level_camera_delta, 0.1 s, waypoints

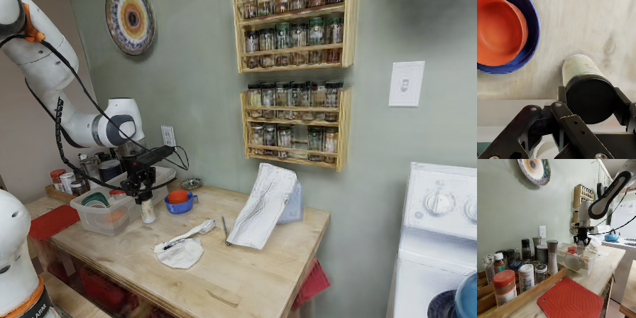R -368 432 829, -1 100 1, -42 0 -91, 49. Camera 524, -3 35 93, 100 8 0

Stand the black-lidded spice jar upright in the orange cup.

R511479495500501499460
